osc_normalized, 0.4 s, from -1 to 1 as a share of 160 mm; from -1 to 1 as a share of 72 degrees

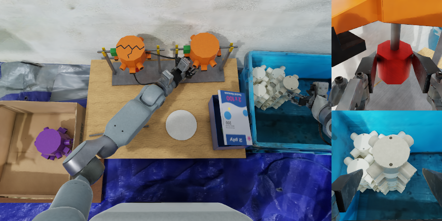R 484 -522 294, 67 0 -74, -1 -100 0, 78. L 662 -134 260, 71 -68 -20, -69 -72 0, 42. Camera 143 1 1184, 28 1 -96, 0 -100 -2

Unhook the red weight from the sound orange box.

[0.000, 0.000, 0.000, 0.000, 0.000, 0.000, -0.56, 0.000, 0.000, 0.000, 0.000, 0.000, 0.000, 1.00]
